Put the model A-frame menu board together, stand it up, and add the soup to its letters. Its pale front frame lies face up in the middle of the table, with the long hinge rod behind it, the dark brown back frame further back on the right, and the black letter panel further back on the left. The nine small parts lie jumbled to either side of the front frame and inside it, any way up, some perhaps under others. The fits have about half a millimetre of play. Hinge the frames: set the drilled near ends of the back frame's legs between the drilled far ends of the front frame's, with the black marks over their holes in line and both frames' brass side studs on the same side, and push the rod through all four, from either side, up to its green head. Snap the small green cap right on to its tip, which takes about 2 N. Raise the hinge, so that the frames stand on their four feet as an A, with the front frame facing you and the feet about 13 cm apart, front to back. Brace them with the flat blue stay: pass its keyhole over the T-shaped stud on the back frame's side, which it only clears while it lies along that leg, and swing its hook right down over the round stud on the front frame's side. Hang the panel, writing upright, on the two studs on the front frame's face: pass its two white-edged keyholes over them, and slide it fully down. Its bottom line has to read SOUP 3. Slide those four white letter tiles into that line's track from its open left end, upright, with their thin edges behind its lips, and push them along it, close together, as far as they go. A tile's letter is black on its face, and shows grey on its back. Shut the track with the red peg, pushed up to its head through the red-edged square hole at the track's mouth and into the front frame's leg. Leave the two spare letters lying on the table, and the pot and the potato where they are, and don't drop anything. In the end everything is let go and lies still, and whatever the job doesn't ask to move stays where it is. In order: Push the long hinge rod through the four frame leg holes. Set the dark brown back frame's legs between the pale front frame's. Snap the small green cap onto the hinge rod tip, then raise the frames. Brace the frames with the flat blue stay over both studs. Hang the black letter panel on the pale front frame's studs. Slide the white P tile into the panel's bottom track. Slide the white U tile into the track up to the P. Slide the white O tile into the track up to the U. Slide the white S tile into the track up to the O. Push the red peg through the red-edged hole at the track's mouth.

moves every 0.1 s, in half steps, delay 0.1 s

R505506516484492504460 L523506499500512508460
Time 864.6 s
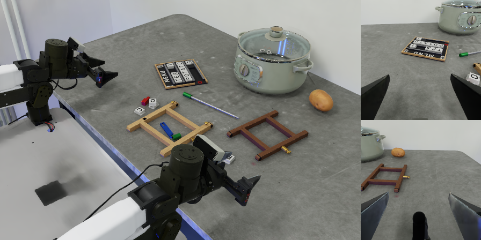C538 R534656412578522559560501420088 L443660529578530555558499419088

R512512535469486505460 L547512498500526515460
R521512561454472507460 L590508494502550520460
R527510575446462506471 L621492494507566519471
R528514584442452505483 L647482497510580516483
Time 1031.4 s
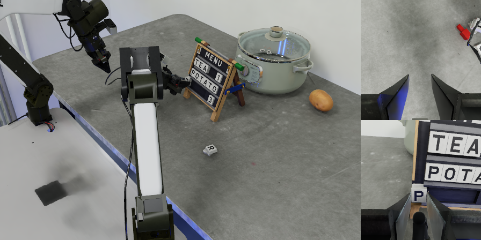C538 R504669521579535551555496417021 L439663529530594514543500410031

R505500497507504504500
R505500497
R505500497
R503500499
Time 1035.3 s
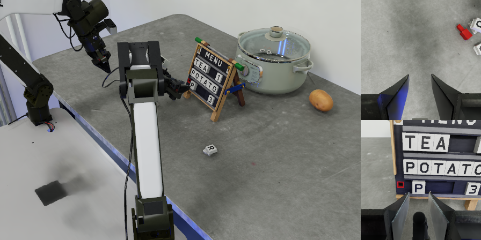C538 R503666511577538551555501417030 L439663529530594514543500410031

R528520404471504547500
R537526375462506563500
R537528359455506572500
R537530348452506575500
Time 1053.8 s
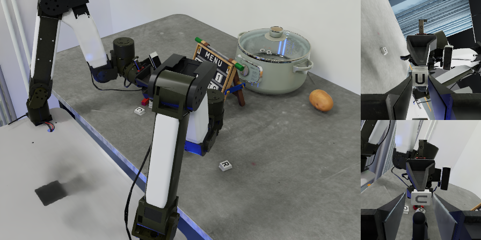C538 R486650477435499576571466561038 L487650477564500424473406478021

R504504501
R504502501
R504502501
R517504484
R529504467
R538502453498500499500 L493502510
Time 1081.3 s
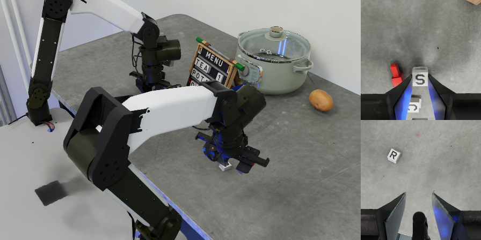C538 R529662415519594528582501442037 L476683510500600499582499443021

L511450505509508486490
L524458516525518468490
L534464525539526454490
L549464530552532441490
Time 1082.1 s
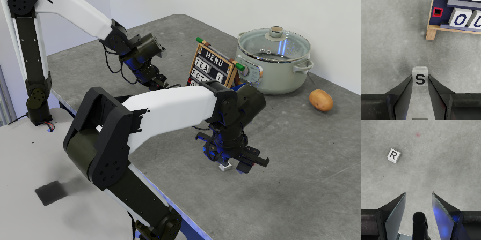C538 R529662415519594528582501442037 L485674515548582531559495420021

L567444535574522437490
L560446531565516447490
L551450526553510456490
L545460524532504470490
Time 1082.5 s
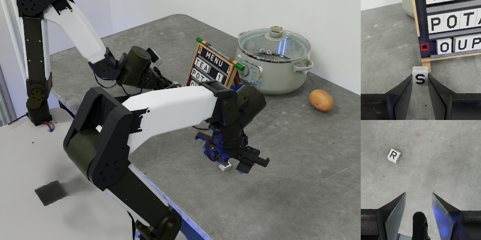C538 R529662415519594528582501442037 L495671520574547548548512413021

L540472525514502483490
L533480523505500491490
L527488515502500494490
L517490505
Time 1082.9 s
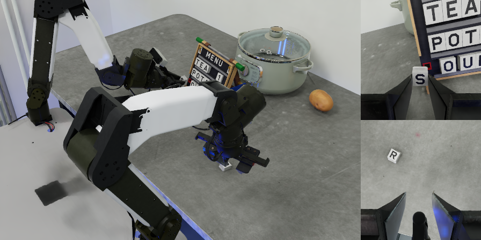C538 R529662415519594528582501442037 L500669524578536551548517414021

L513486506
L509486505
L510486503
L508486502
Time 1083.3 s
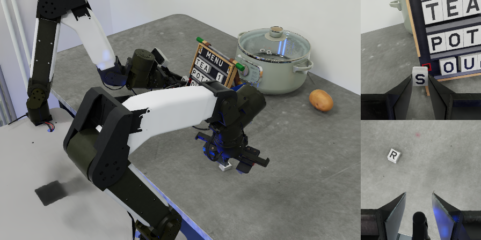C538 R529662415519594528582501442037 L501670524578536551548517414021

L508486502
L506488502
L504490501
L504492501
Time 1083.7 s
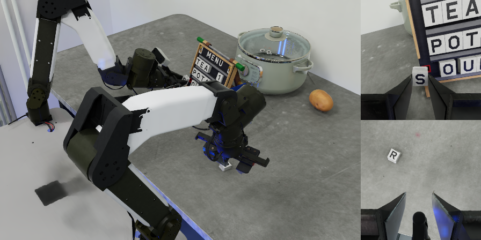C538 R529662415519594528582501442037 L502669525578536551548517414021

L500496500
hold
hold
hold
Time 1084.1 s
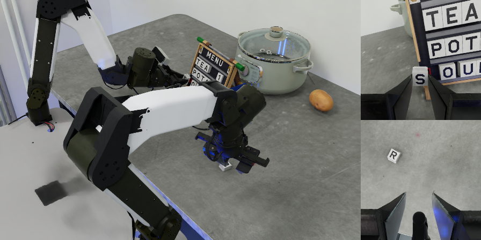C538 R529662415519594528582501442037 L503668525579534551549516414021

hold
hold
L502502501500502500509
L504502501
L508502502
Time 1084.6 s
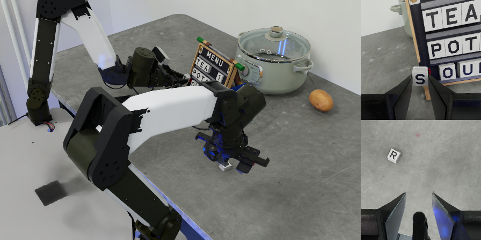C538 R529662415519594528582501442037 L503668525579534551548516414021

L508504500499502502500
L508504502
L504506501
L502506501
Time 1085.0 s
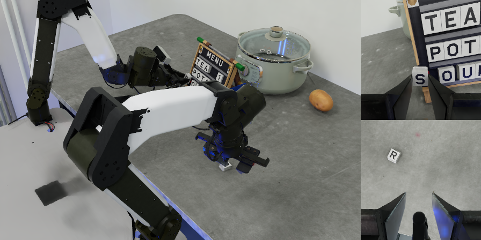C538 R529662415519594528582501442037 L504667525580534550547516413022

L502506501
L505506497
L507508492
L507504490
L506498494
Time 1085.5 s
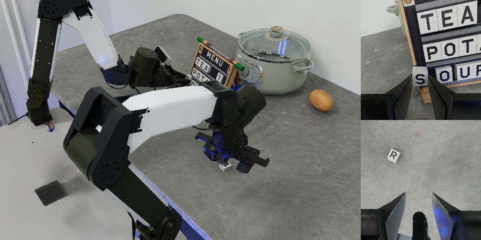C538 R529662415519594528582501442037 L505668524580535549546516413022

L505496497495496496500
L506496495489496495500
L506498494484494491500
L505500491481492488500
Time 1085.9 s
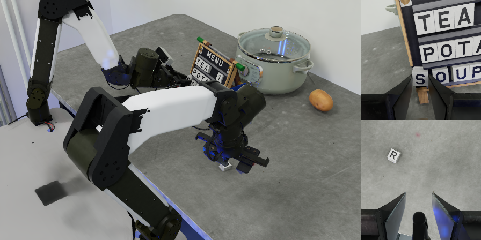C538 R529662415519594528582501442037 L505668523580535549548513413022

L505500491483494488500
L505502491486494490500
L504502493492496493500
L503502497493496496500
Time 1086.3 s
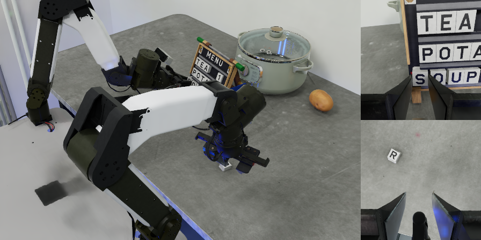C538 R529662415519594528582501442037 L506668521580535549551502414022

hold
hold
hold
hold
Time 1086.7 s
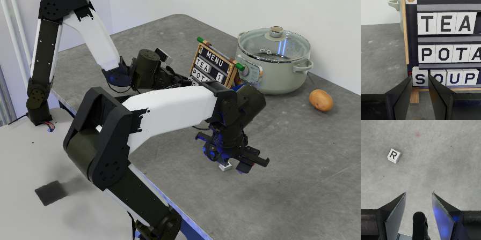C538 R529662415519594528582501442037 L506668521580535549552500415022

L500502500500500500514
hold
L500500500500500500496
L500500500500500500491
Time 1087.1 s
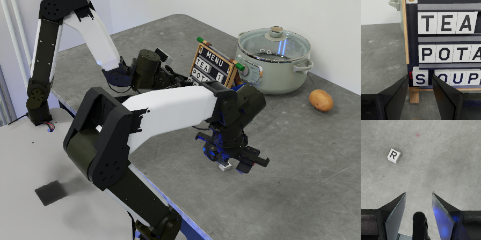C538 R529662415519594528582501442037 L506668521580535549553500415032

L501500498500500500495
hold
hold
hold
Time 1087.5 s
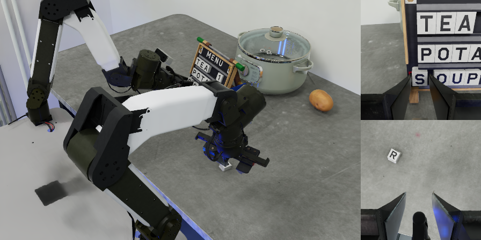C538 R529662415519594528582501442037 L506668521580535549552500415025

L501500498
L501500496
hold
hold
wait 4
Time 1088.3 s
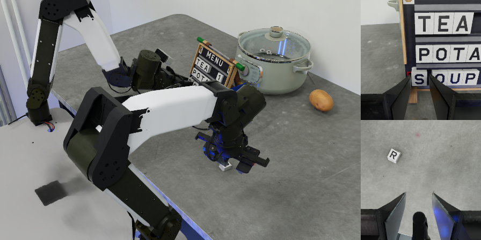C538 R529662415519594528582501442037 L507668520580535549552499415025

L491498495
L484494491
L480494502500500500480
L483496516500500500480
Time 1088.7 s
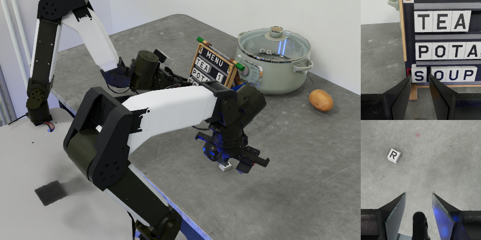C538 R529662415519594528582501442037 L505668520580535549553500415020

L483498522500500500490
L485496522
L498498518
L512500510
